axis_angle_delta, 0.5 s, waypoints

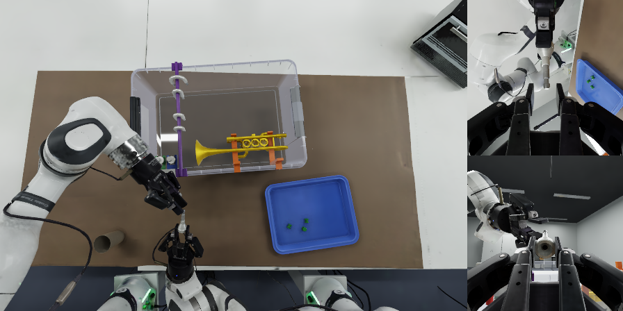R 329 144 240, 84 -11 52, -14 -99 2, 27. L 397 144 277, -72 -61 -33, 49 -11 -86, 30. Camera 460 4 891, 13 -1 -99, 1 -100 1

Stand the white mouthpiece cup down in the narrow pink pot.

right gripper: 0.0
left position: -1.0 -0.4 -0.2; rotation: 0.64 0.14 0.76 1.2; gripper: 3.0
